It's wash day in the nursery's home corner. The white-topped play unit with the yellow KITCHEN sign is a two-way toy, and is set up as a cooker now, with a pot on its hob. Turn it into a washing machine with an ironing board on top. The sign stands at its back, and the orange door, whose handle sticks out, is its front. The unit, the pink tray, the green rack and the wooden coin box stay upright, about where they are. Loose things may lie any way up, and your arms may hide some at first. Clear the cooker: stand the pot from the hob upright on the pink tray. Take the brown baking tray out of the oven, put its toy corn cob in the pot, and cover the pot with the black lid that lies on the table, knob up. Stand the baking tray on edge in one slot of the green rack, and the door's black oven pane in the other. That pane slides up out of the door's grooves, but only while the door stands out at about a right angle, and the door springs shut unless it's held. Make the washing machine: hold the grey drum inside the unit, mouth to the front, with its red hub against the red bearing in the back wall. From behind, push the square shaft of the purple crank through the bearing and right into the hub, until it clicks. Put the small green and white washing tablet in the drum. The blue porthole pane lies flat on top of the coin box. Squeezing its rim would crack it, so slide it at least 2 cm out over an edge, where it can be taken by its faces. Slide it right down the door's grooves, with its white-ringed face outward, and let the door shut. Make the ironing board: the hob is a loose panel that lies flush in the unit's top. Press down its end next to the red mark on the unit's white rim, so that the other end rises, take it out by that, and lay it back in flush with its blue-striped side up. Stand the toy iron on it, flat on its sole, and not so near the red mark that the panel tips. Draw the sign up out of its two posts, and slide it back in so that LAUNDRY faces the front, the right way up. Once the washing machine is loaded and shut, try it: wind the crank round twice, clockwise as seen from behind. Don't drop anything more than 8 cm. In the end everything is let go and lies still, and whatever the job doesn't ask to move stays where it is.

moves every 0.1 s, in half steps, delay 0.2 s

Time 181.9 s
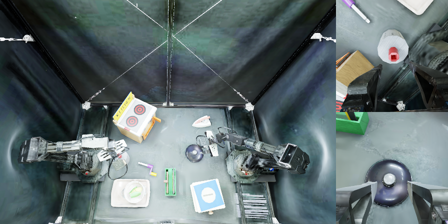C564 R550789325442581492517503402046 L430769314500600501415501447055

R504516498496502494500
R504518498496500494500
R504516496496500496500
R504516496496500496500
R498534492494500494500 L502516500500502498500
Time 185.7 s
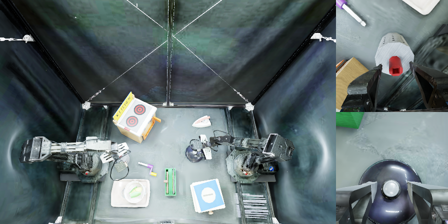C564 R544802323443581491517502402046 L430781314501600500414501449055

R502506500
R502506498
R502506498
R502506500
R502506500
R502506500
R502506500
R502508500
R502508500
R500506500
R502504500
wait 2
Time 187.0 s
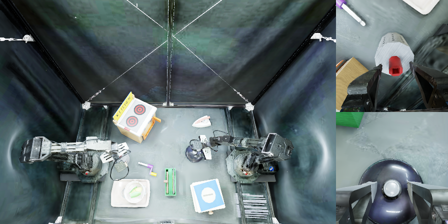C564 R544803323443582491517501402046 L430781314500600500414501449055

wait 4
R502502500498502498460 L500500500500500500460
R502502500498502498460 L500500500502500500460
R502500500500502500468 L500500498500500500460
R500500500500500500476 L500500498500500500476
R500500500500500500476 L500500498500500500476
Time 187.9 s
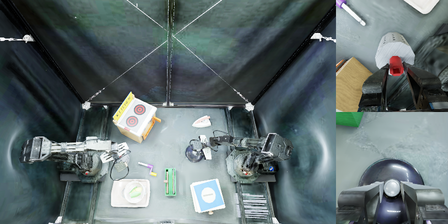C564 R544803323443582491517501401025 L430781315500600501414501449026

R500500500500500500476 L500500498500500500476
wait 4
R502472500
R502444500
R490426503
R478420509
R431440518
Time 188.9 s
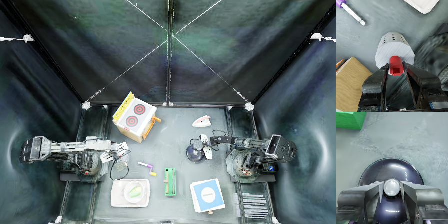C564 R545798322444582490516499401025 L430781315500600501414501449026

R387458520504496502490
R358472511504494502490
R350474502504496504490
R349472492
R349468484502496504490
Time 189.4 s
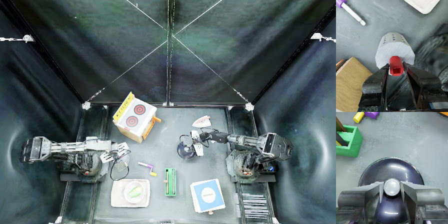C564 R524789325445583489517499401025 L430781315500600501414501449026

R352466470502496504490
R354466462504496504490
R359464445504496506490
R362458433504494506490
R372456419504494506490
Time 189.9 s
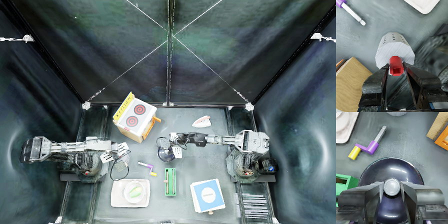C564 R494786318446583489518498402025 L430781315500600501414501449026

R377454410502496508490
R388452396502496508490
R398450389502496508490
R408448379502496508490
R415448374503496510490
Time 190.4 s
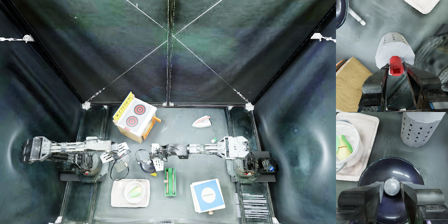C564 R470784298447584488520499402025 L430781315500600501414501449026

R427446368503496510490
R435444363503496510490
R450452382501498510490 L500472500
R467464402499498510490 L500444500
R479480447499500510490 L510420501500498494490
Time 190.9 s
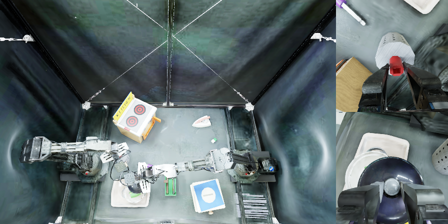C564 R456782271448585488522500403025 L429781314499600500414499449026

R485490479499502510490 L518414505499496490490
R486482497499502510490 L544424506491484476490
R488470503499502510490 L566434507482474465490
R492468500498502508490 L581440512476466457490
R492466500498502508490 L587440513476464455490
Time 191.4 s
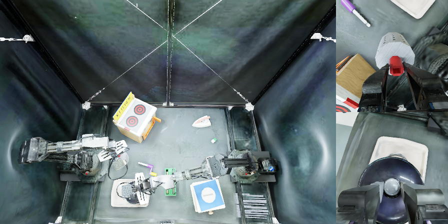C564 R455785263447584488523500403025 L433767313507600494417502444026

R492464500498502508490 L587440513476464455490
R492464502498502508490 L587438513476464455490
R492464500498502508490 L587438513476464455490
R492464500498502508490 L587436515476462455490
R492464502498502508490 L587436515476462455490
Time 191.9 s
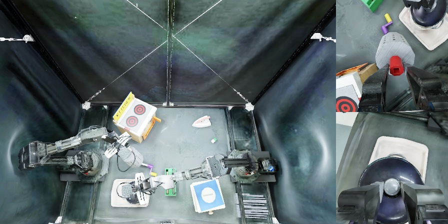C564 R455786263447584488523500403025 L450758313539590480436510424026

R492464500498502508490 L587434517476462453490
R492464502498502508490 L585434518476462453490
R492464500498502508490 L585434520476462455490
R492464500498502508490 L581438520474462455490
R492464500498502508490 L579442518474462457490
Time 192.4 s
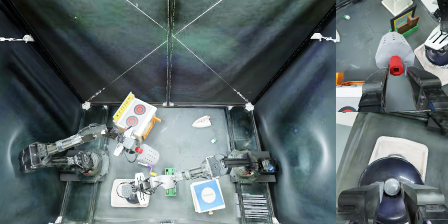C564 R455786263447584488523500403025 L468746314569569479462510408026

R492464502498502508490 L579442514474462457490
R492464500498502508490 L579440510474464457490
R492464502498502508490 L565448509478470463490
R492464500498502508490 L549456511484476471490
R492464500498502508490 L527470511493486482490
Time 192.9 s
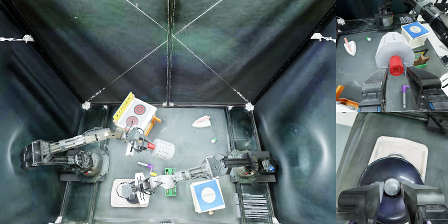C564 R455786264447584488523501403025 L483737316589544487486498401026

R492464502498502508490 L513480509497492490490
R492464500498502508490 L504488508
R492464502498502508490 L502488506
R492464502498502508490 L502488506
R492464502498502508490 L500488506
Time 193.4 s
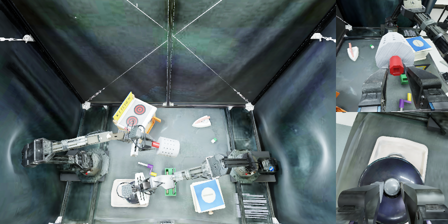C564 R455786264447584488523501403025 L487734317593536492494492400026

R492464500498502508490 L500488506
R492464500498502508490 L502486506
R492464500498502508490 L502486508
R492464500498502508490 L500486508
R492464502498502508490 L500486506504498496490
R492464498498502508490 L500486506
R494466498498502508490 L500486506
R492466500498502508490 L500484506
R494468500498500508490 L500484506
R494466502498500506490 L500484506
R494466500498500506490 L500484506
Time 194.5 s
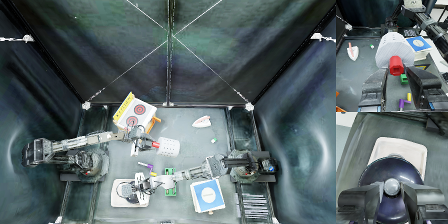C564 R454786264447584488523501403025 L487735317593536492494492400026

R494464498498500508490 L500484506
R494464498498500508490 L500484506
R494464500498500508490 L500488504
R496466502500500506490 L500488504
R494464500498500506490 L500488504
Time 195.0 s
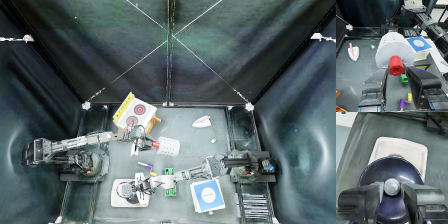C564 R454786264447584488523500403025 L487734317593535492495493400026

R494464500498500506490 L500488502
R492462500498500508490 L502490504
R492460502498500508490 L502490502
R492460502498500508490 L502490504
R492470500498500508490 L502490504
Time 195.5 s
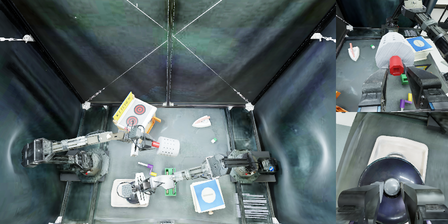C564 R455786264447584488523500403025 L487734317593535492495493400026

R492480500498500508490 L500488504
R490482503498500508490 L502490502
R494480500500500508490 L502490502
R494486504500500506490 L500488502
R494488502 L502490502
R494490502 L502490502
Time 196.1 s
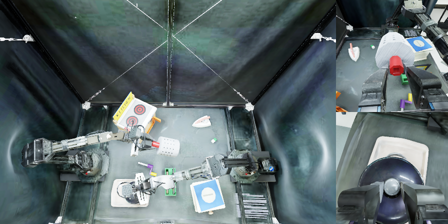C564 R454787264446583488523500403025 L487734317593535492494493400026

R496494504 L502490502
R496494502 L502490502
R498494502 L502490502
R500494502 L502490502
R500494502 L502490504
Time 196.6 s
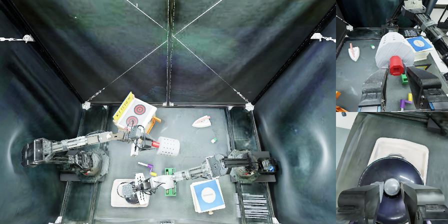C564 R454787263445583487523500403025 L487734317593535492494493400026

R500492502 L502490502
R500492502 L502490502
R500494502 L502490502
R500494504 L502490502
R500492502 L502490502
R500494502 L500492504
R500492502 L500494502
R500494502
R500494504
R500492504
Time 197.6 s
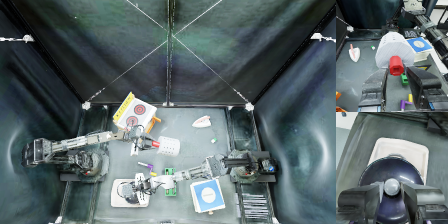C564 R454787263445582487523500403025 L487733317594535493494494400026

R500492502
R498492504500500502508
R500490502
R500490502500500502520
R500490502500500502519
R498468502500500502512
R496442502
